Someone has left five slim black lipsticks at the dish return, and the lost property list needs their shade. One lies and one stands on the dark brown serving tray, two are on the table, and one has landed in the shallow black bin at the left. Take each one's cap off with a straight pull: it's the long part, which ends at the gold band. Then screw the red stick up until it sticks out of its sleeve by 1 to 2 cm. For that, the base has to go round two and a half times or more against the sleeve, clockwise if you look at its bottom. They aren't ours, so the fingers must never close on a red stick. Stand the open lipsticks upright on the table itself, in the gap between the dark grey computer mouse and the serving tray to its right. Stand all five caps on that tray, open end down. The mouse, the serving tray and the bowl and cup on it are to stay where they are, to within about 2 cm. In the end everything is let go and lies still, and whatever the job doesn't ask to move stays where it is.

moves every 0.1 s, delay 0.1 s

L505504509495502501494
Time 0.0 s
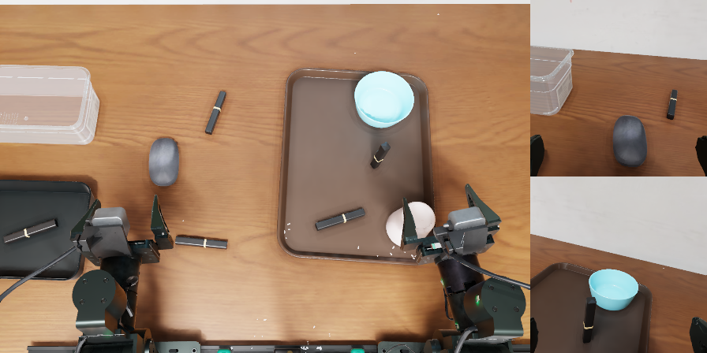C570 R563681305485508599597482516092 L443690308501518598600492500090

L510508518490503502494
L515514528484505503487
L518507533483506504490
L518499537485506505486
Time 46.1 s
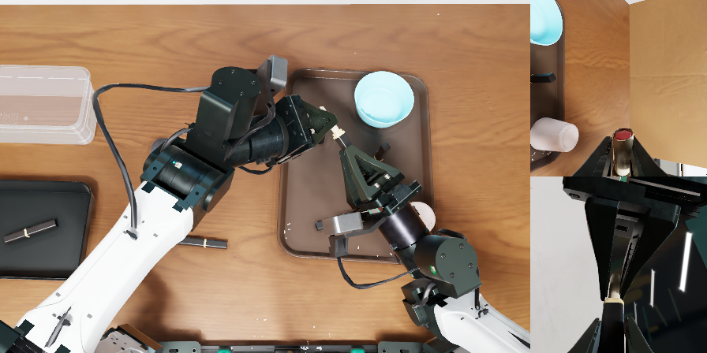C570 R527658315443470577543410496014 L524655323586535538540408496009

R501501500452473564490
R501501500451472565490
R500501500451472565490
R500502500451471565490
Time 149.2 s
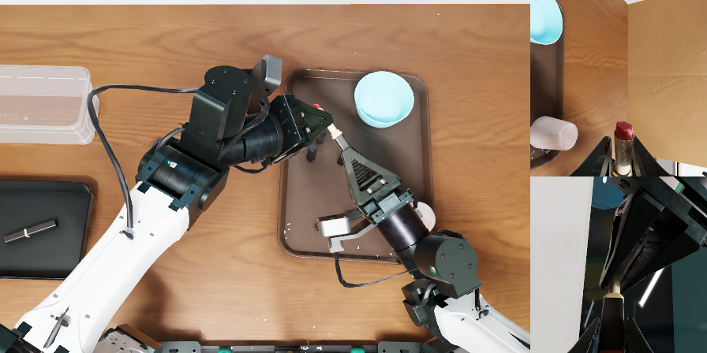C570 R528659315443470577501406465014 L523655323586534537538408497009

R500499501459477556490
R500499501455475561490
R500499501453474564490
R501499501452473565490
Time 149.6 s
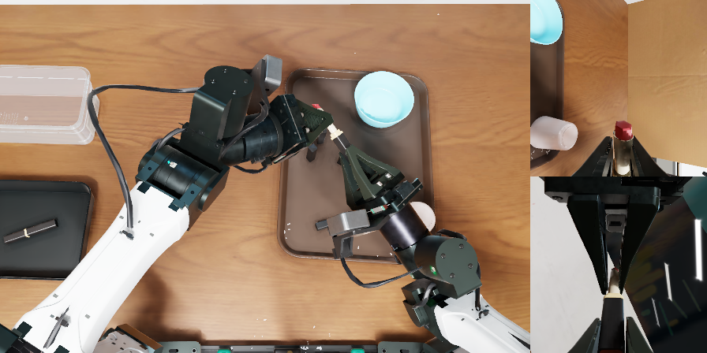C570 R526659314443471577560421514014 L523655323586534537538408497009

R501499501452473565490
R500499501452473566490
R500499501452472566490
R500499501451472566490
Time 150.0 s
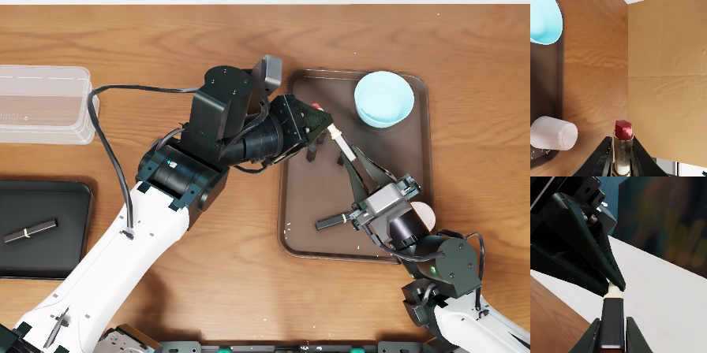C570 R526658314443471577582476552014 L523655323586534537538408496009

R500500501451472566490
R500499501452472566490
R500500501452472566490
R500500501452472565490
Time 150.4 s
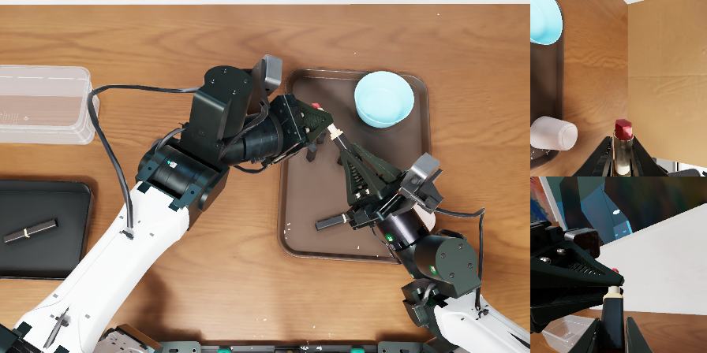C570 R526656313443471576552560562014 L523655324586534537538408496009

R500500501452473565490
R500500501463479550490
R500500501474485536490
R501500501498499503490 L500502499499500501522
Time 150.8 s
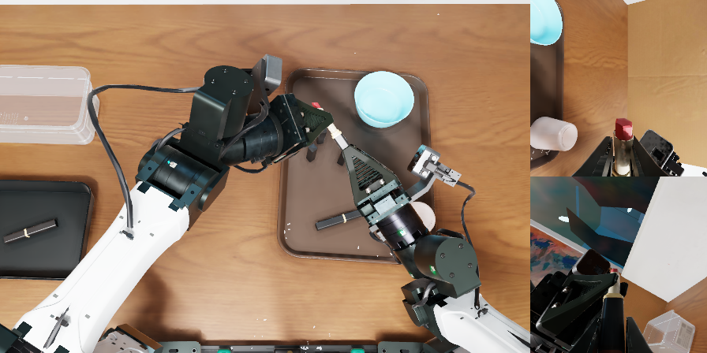C570 R527655314442470576508591541014 L523655324586534537538408496009

R500500501518511475490 L499502499499500501522
R500500501533520455490 L499501500500500501513
R500500500542524444490
R500500501546527438490
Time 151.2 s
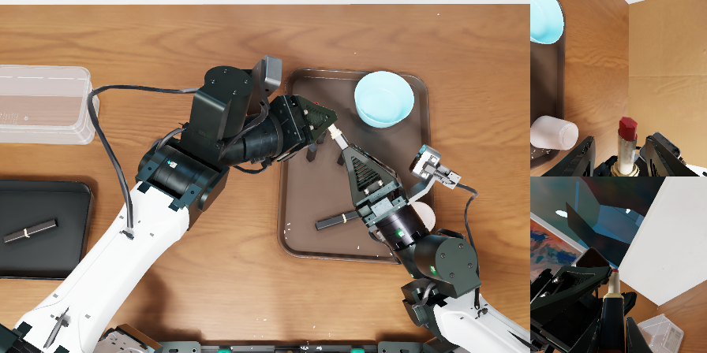C570 R527656313442470576537573557014 L523655323586535537538408497030

R500500501548528436490
R500500501548528435490
R500500501549528434490
R500500501549529434490
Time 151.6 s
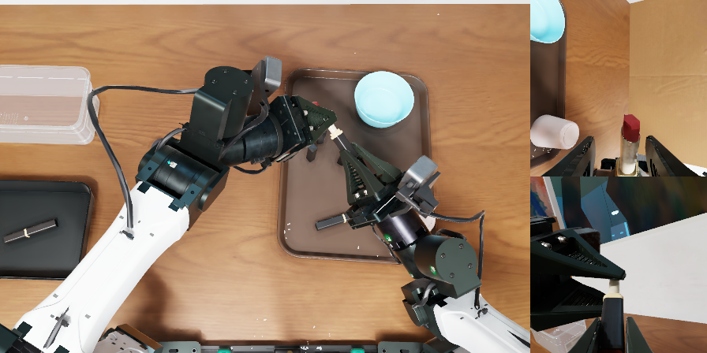C570 R526657313443471576579506561014 L523656323586535537539408497030

R500500501549529434490
R501500501549529434490
R501500501549529434490
R500500501549529434490
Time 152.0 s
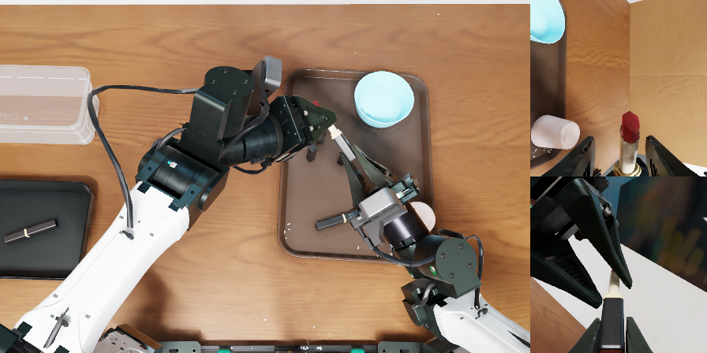C570 R526659314443470577565426519014 L523656323586535537539408497030

R500500501548529434490
R500500501548529434490
R501499501549529435490
R501499501535521453490
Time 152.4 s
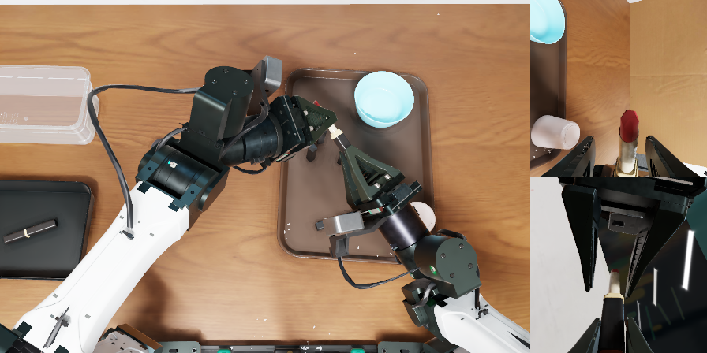C570 R527659315443470577514405473014 L523656323586535537539408497030

R501500501521513471490
R501500501510507486490
R500500501505504493490
R500500501503502496490
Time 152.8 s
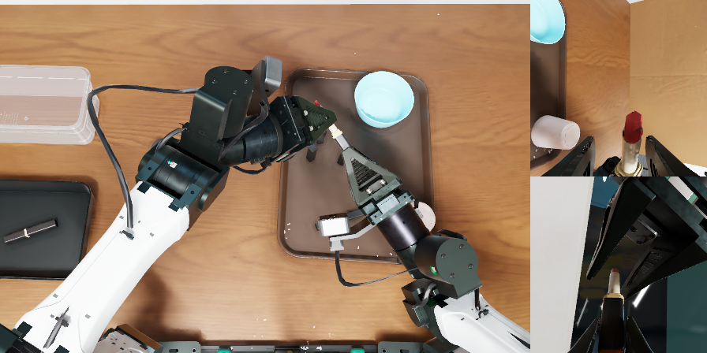C570 R528658316443470577489411456014 L523656323586535537539408497030

hold
hold
hold
hold
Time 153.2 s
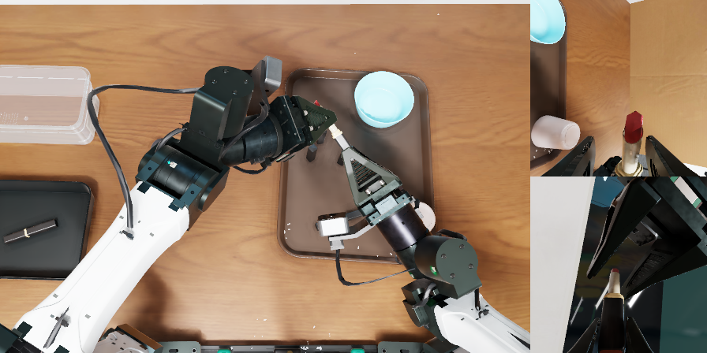C570 R528658316443470577486412455014 L523656323586535537539408497030

hold
R500500501498499502490 L501499500500500499476
R500500501497499504490 L501499500500500499476
R500500501484491521490 L500499500500500500491
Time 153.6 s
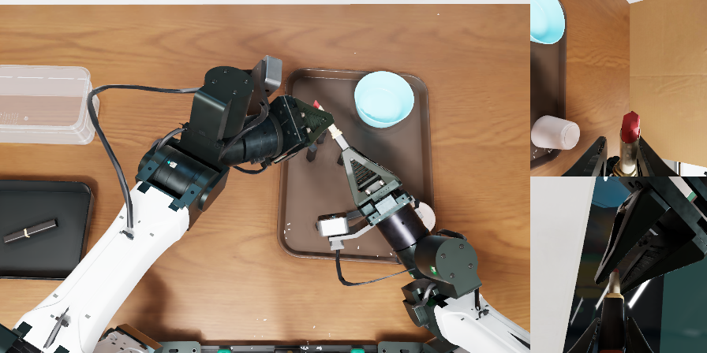C570 R528659316443471577486411456014 L523656323586535537539408496009

R501498501472485539490
R501498501462479552490
R501498501457476559490
R501498501454475563490
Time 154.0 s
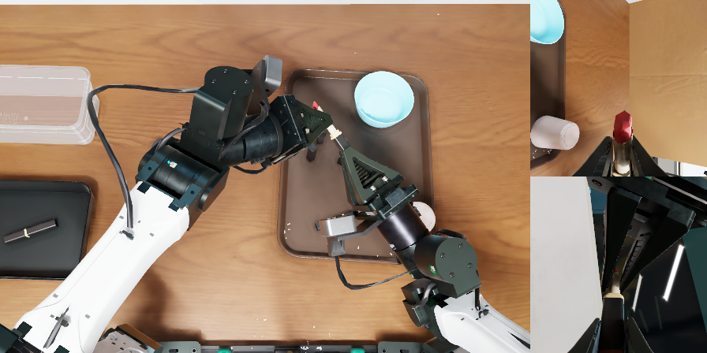C570 R527659315443471577528405485014 L523656323586535537539408496009

R501498500453474564490
R501498501453473565490
R501498501452473566490
R500498500452473566490
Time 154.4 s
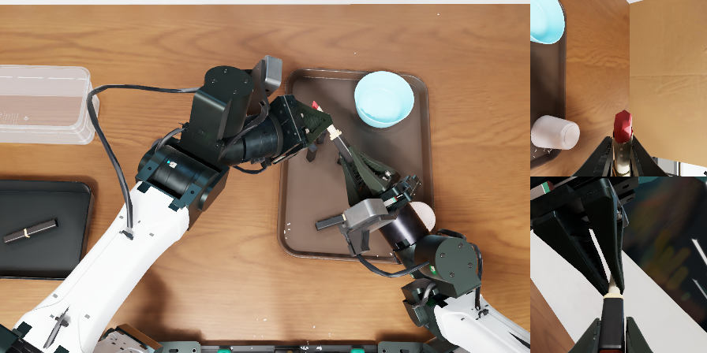C570 R526659314443471577574443534014 L523656323586535537539408497009

R501498500452473565490
R501498500452473565490
R501498500453473565490
R501498500453473566490
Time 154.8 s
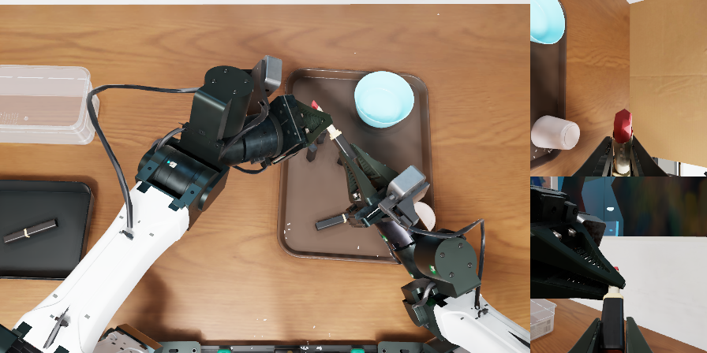C570 R526657313442471577576516563014 L523656323586535537539408497009

R501498500452473565490
R501498500452473565490
R501498500453473565490
R501498500464479551505
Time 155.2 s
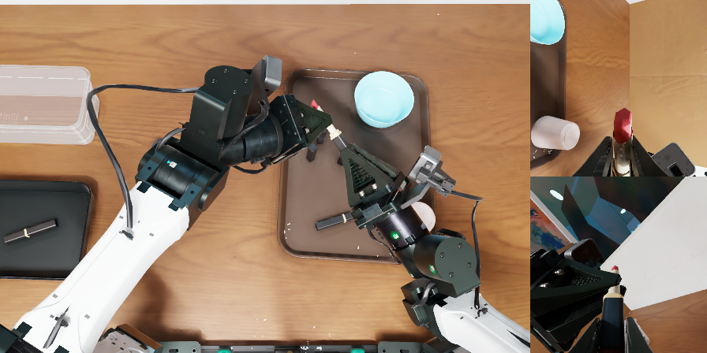C570 R527656314442471576523584550014 L523655323586535537539408496009

R500498500474485536500
R501499500485492521532 L499499502
R501498500492496512532 L497498505
R501498500496498506517 L491495512
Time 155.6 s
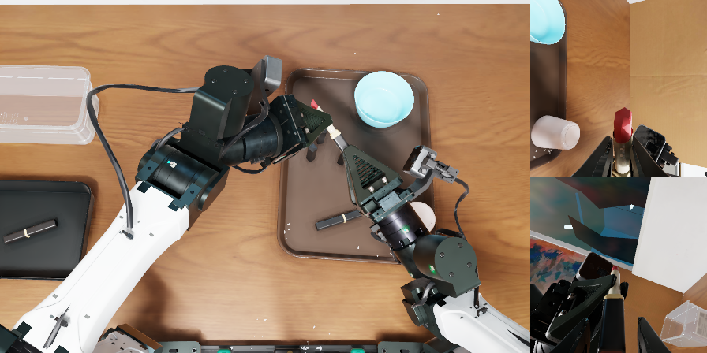C570 R527656314442471576500593536044 L523655323586535537539408497009

R501498500498499504500 L486493518
R501498500511507486500 L479497518504500503500
R501498500523514469500 L476501513507501507500
R502498500534520455500 L472506506512500512500
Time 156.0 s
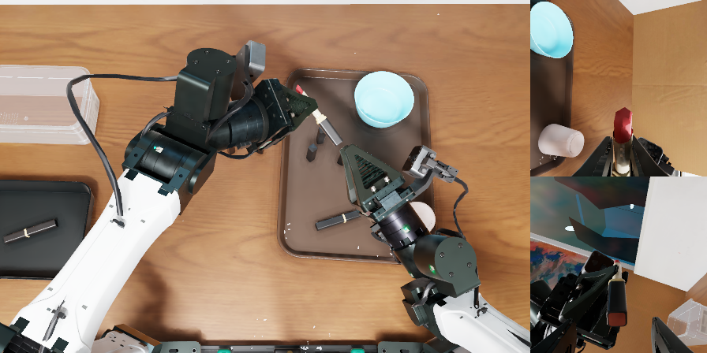C570 R527656314442471576508591541045 L515655329583538541543410498009

R502498500540523448500 L469507502517499515500
R501498500542524444500 L470507499519498515500
R501498500543525442500 L469510497518497515500
R501498500544525442500 L470517497514496515500
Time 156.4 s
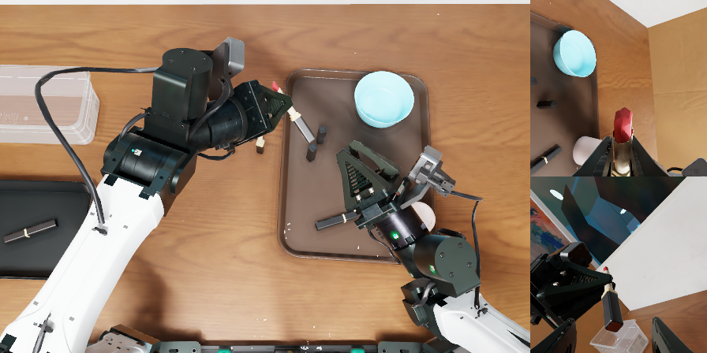C570 R526656313442471576557553563045 L507655330577541549554417485009

R501498499545525441500 L471520498512495516500
R501499499545525441500 L471520497512495516500
R501499499545525441500 L470519497512495516500
R501499500544525441500 L469519497512495515500
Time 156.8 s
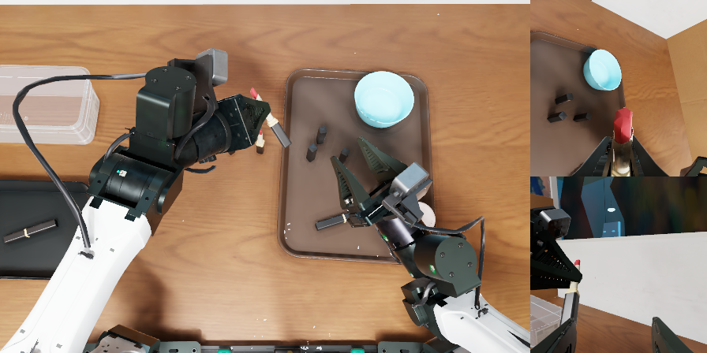C570 R526657314443471576582485556045 L498659330568545558566428479009

R501500500544526441500 L470519498512495515500
R501499500544526441500 L471518498513495515500
R500500500544525441500 L471517498513495516500
R501503500529518454500 L471518498512495516500
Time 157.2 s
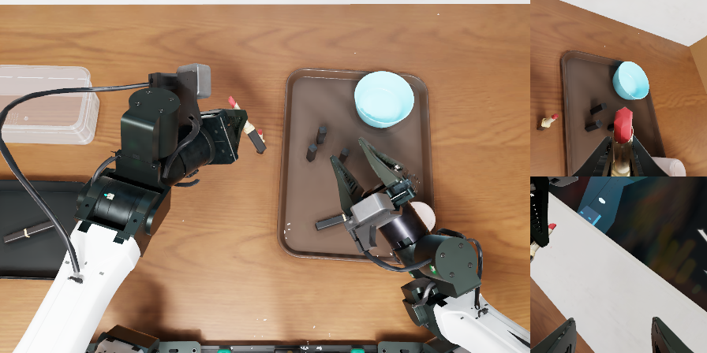C570 R526659314443471577564425519045 L490663329559546566575440474009

R500507499515512468500 L470518498512495516500
R501509496503506477500 L471519499511495515500
R502510497496505481500 L472520499511495515500
R501511496492504482500 L475521501510496515500
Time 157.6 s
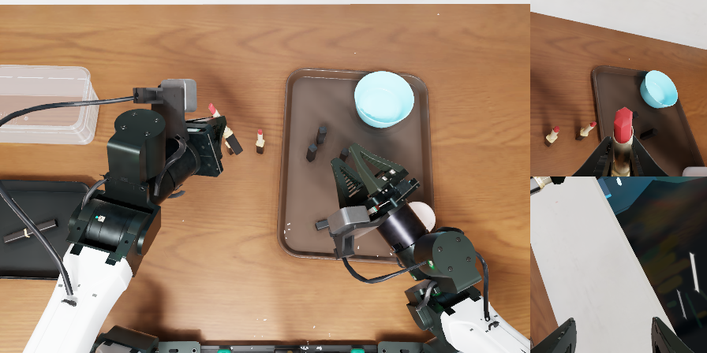C570 R527667314441492581534407516045 L481667330549543576585456470009

R501509496491504483500 L476523501509496514500
R501510496490504483500 L479526504508496513500
R501510497490504483500 L482528506507496512500
R502511498490504483500 L486531508506496511500
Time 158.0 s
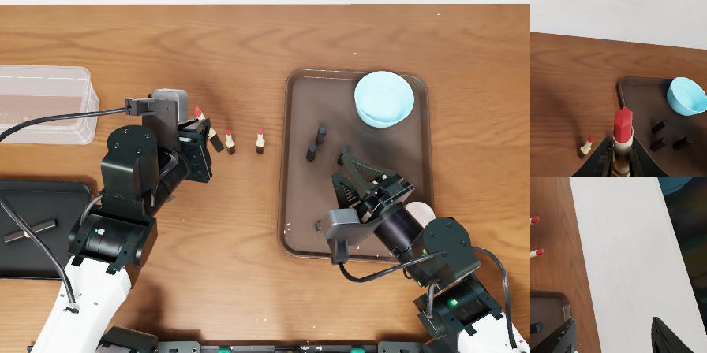C570 R527673312443516581517406530045 L476670332542540581589467469009

R502513499489504482500 L488535510505496511500
R502514499489504482500 L488540512502496511500
R501515500488504482500 L489542512501496510500
R502518500487505482500 L489541511502496510500
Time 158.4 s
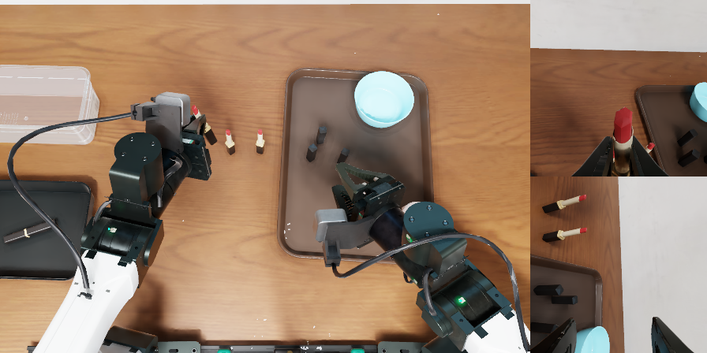C570 R527679310452544576497413549045 L474677338536535587593478470009

R502519501487505482500 L489541510502496510500
R502519501487505482500 L489542510501496510500
R502520500486504481500 L489541510501496510500
R502520500486504482496 L489541508501497509500
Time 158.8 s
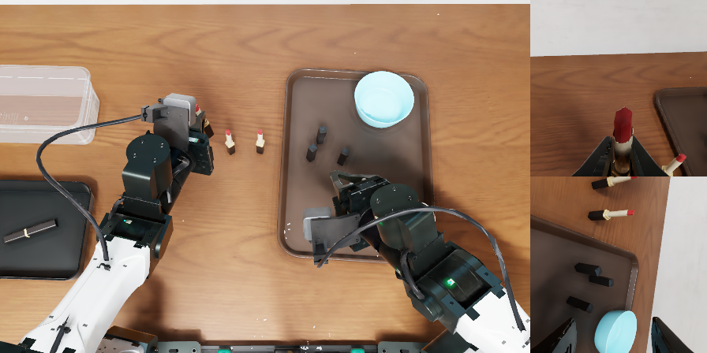C570 R528685308465564568483424563045 L472684343532532589595486471009

R502520500486504482500 L489541507501497509500
R502520499485505483500 L490542504499497508500
R501521499485505483500 L491543501498497507500
R500521499485505483500 L492543498498497506500
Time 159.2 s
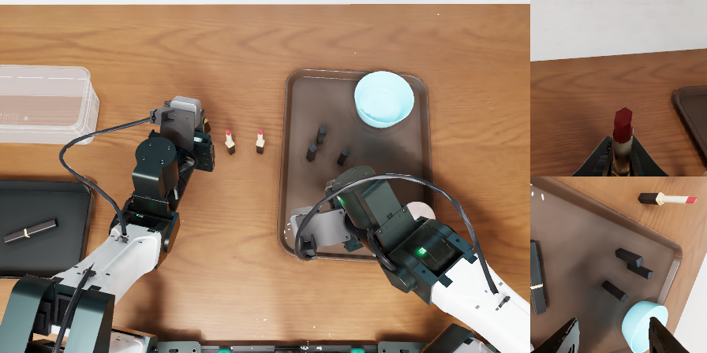C570 R528692307482582554470443576041 L471693348528529591596493473009

R500521499485505483500 L492543497498498505500
R501522498485505483500 L493543494496498504500
R501522498485505483500 L493542492496499504500
R500515499491504489500 L494531491496499503500
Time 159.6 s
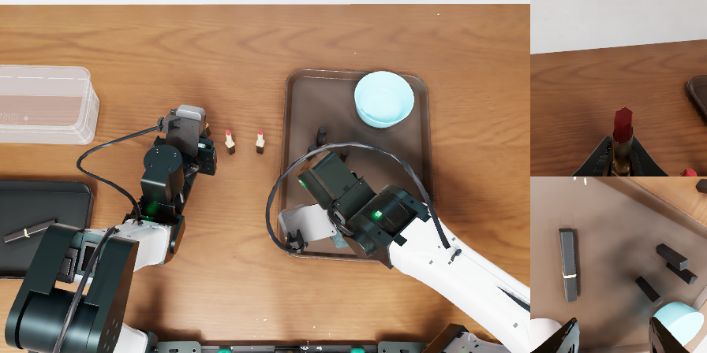C570 R528699306504593536463468587041 L470704349527529592596496473009

R500515499491504489500 L494530491496499503500
R501515496490504488500 L494525492497499502500
R500516497490503489500 L494525491496499502500
R501516497491503490500 L494524490496499502500
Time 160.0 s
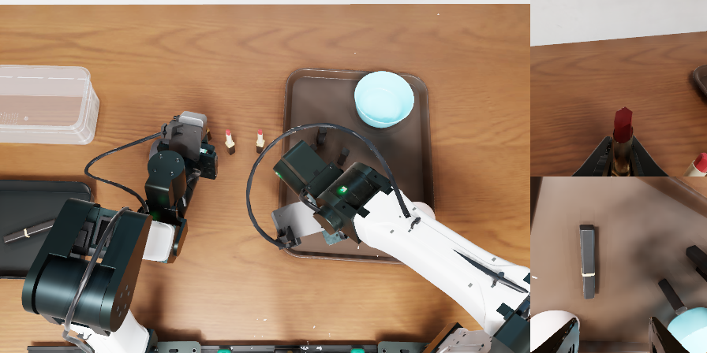C570 R528702306514595526462480591041 L470708349526529592596496474009

R501512497492502491500 L495519491497499502500
R501512497492502490500 L495520491497499502500
R501513496493502491500 L495519491497499502500
R501510497495501493500 L495517490497499502500
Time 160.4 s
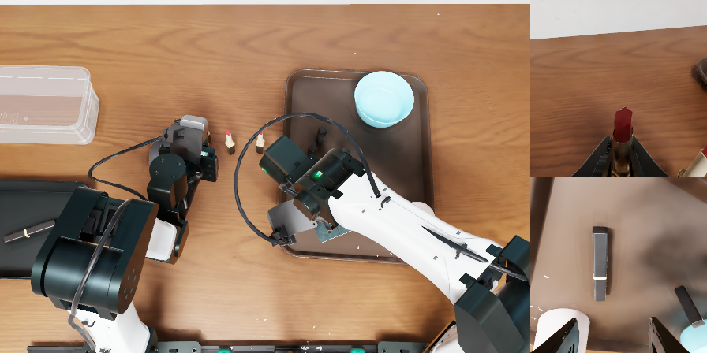C570 R528705306523596518463491592041 L470711350526529592596496474009

R501510497495501493500 L495517490496499502500
R501510497494501492500 L495518490497499501500
R501510497495501493500 L495517491497499501500
R502508497496501495500 L495516490496499502500
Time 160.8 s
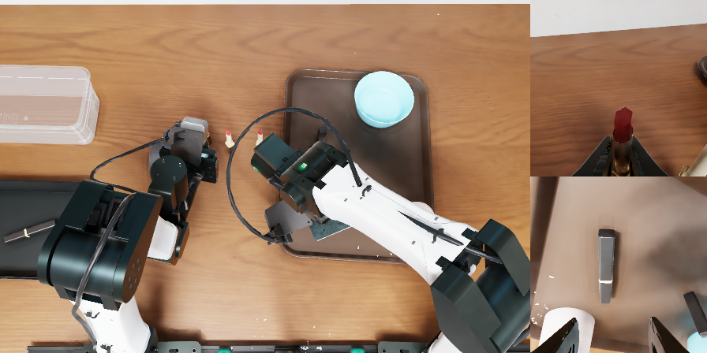C570 R528707305529595513464498593041 L470713350526529592596496474009

R502505497498500497500 L495512490497499501500
R502504497 L495511490497499501500
R502504497498500497500 L495511490497499501500
R502504497498500497500 L495512490497499501500
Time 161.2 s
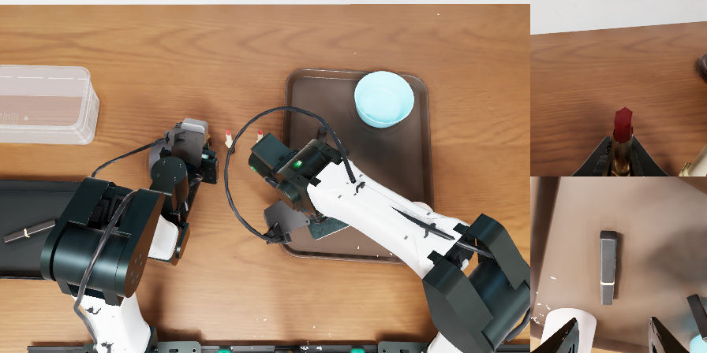C570 R528707305530595512464500593041 L469714348526530592597496474009

R502504497 L496509493
R501503498 L497505496
R501501499 L498502498
R501501499 L499502499
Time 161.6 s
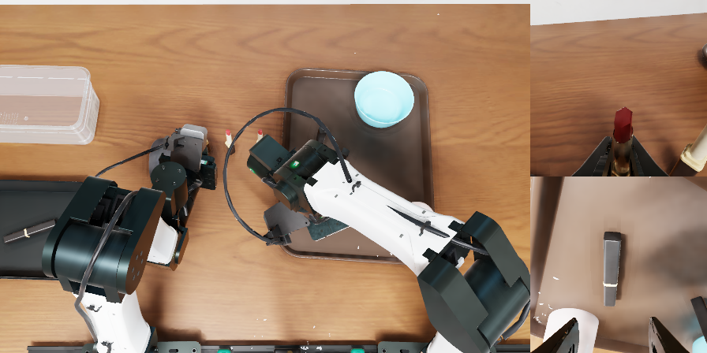C570 R528708305531594511464501593041 L469715347525531592597496475009

hold
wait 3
R500508499500501500500 L500500499
R499516499 L500499499
R499528498500503500500
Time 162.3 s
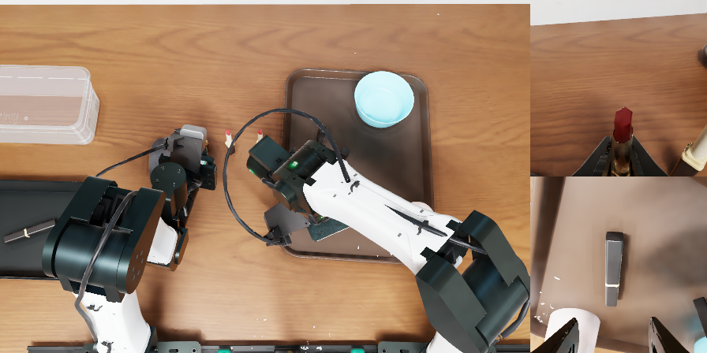C570 R527709305531594511464500593041 L469715347525531592597496475009

R500538495499504499500
R503541493498504498500
R503538492498504498500
R504528493498503499500
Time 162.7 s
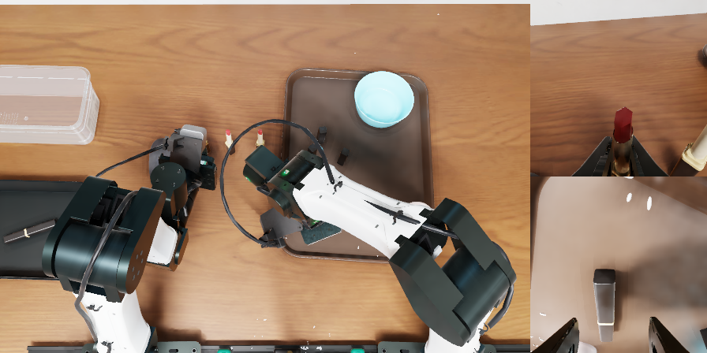C570 R526720305532594511467500595041 L469715347525531592597496475009

R504521494
R504513495
R504509495
R504506495498501500489 L500499500500501500528
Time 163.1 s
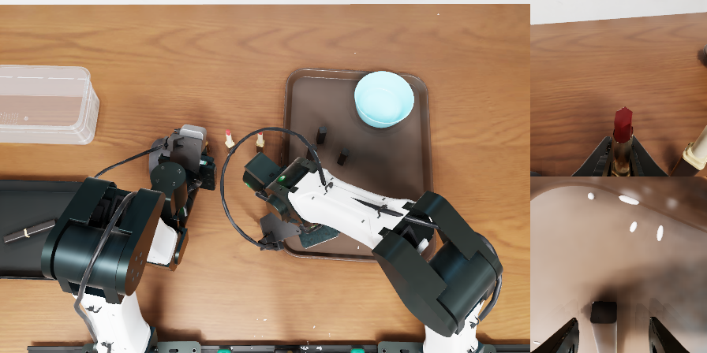C570 R526724305532594510469500595041 L468715347525532592597497475009

R504506495499501500489 L500499500500501500528
R503505495499501500494 L501496502501501500515
R502503497 L502494503
L502494503
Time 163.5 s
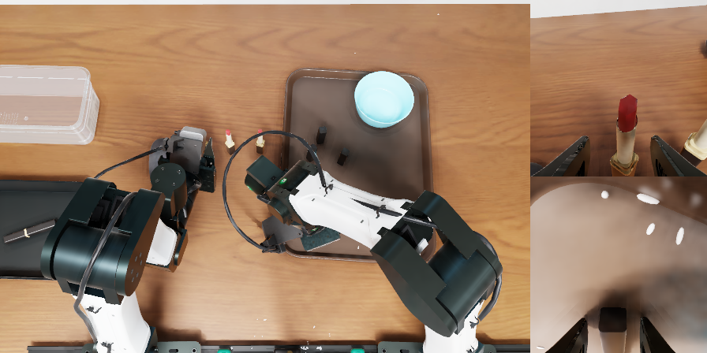C570 R527725304533594509469501595030 L468717346524534591597497475036

L501494503
R500500500500500500470 L501495503
R500500500500500500470 L501496503
R500500500500500500487 L502497503
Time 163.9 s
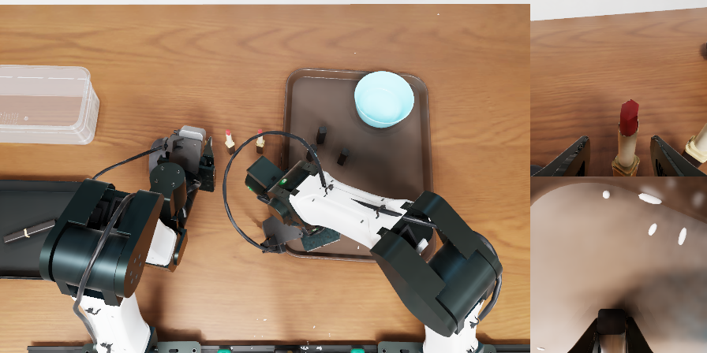C570 R527726304533594509469501595014 L468716346524533591597497475036

R500500500500500500487 L502497502
R500499500500500500487 L501498502
R500489500 L500492493
R500478500499500501490 L498488483501501499500
R497468503499504504490 L500476471503504496509
R490458510501507509490 L503473462502506493509
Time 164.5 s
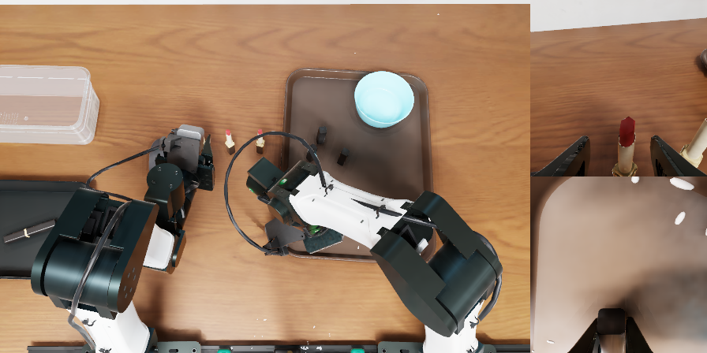C570 R529724301536593505470507595014 L468710344526529592597497474040

R486458515503511514490 L507470465502509491518
R487463516503513515490 L511468471503510488514
R489468513502514514490 L513470474502511487507
R490475509501510511490 L511484479500509490500
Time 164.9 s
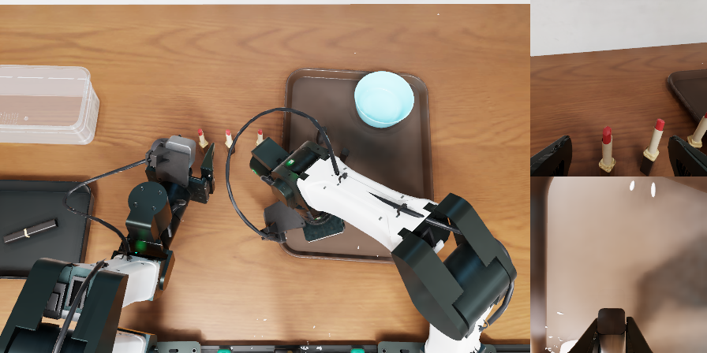C570 R527716304528596501481505598014 L470695335536519591593491465058

R489474509501511512490 L511484479500509489508
R489472510501512513490 L512484478499510489508
R489469512502514515490 L513476475500511487500
R490472510502511513490 L511483481500509489500
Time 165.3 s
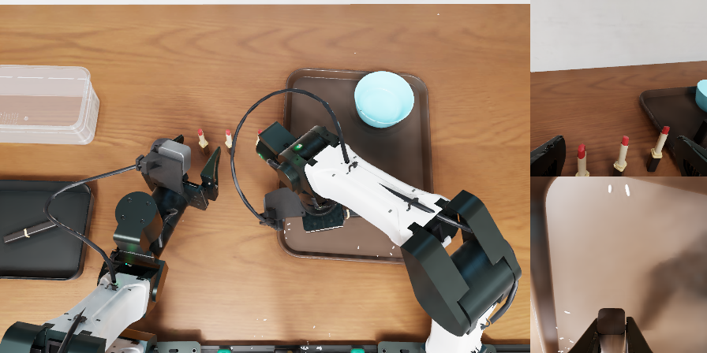C570 R526713306521598495492507599014 L474684330545510589589485456065

R489470510502512513490 L514485482500510488500
R489469510501514514490 L516486482499511488500
R489468512501514515490 L517483482499512487500
R489464513500517517490 L522480484500514485500
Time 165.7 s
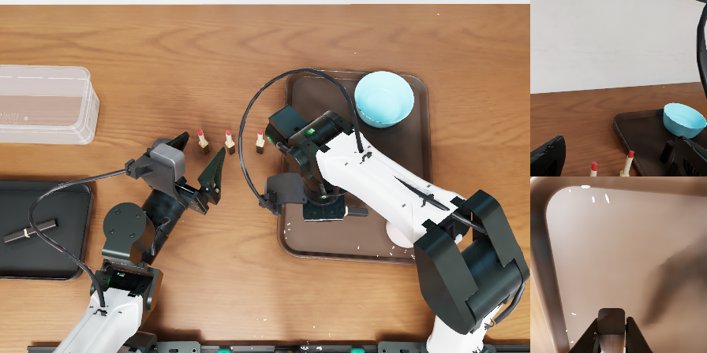C570 R525708308512599491504509600014 L477674326554498584582479447065

R487461513500519518490 L527478487501517483500
R486458514500522520490 L532473488503519481500
R486456513500523521490 L535474490502520481500
R486456513499523521490 L533476493501519482500
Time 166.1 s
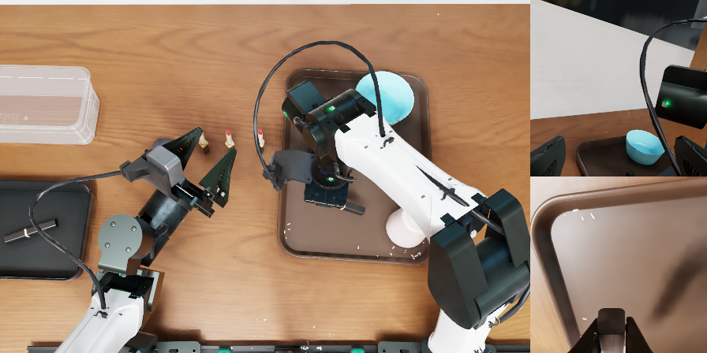C570 R523701312493599487526515595014 L486661322566477572567473431065

R486455512499523521490 L530478495500518483500
R485455512499523521490 L521490497497513489500
R486454511499523521490 L514500499495508494500
R486453511499523521490 L509503499495505497500
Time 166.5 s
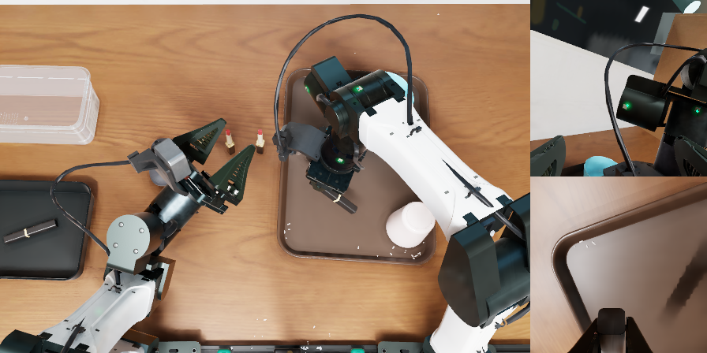C570 R520693316475596486545524586014 L491656321570469564556468424065

R487452511498523521490 L507502500497504498500
R487452511498523521490 L506502500497503498500
R488451511498523522490 L506502500497503498500
R487450512499523522490 L505502500498502499500
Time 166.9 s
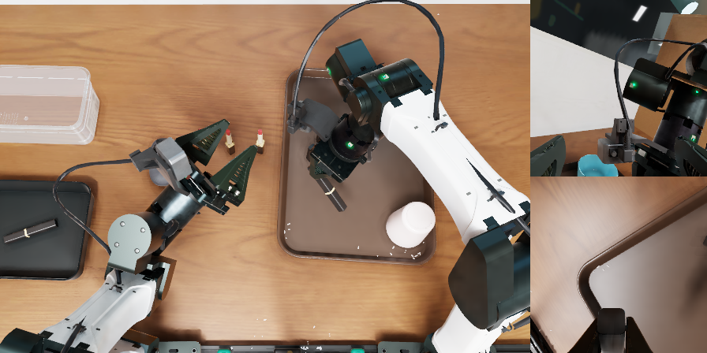C570 R519687318460591488558535573014 L492656321571469564554466423065

R487449513500523522490 L503501501
R488450511499523521490
R490451509497523521490
R491454507496523520490
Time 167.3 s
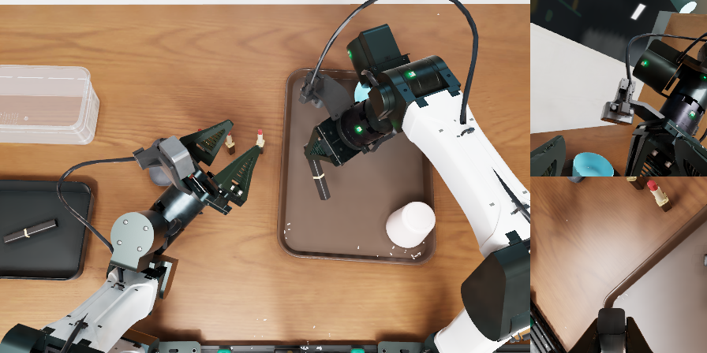C570 R515677324443582500567546558014 L493657321571470563553465423065

R492457505494523520490
R493459503493523520490
R495459503493523520490
R495458503493523520490
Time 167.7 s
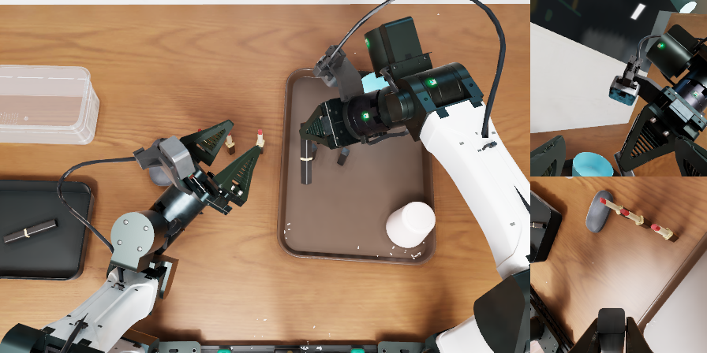C570 R513667329430570515569562537014 L493657321571470563553465423065

R496458503492522520490
R496460502492522519490
R497461502491522519490
R498462502491523519490
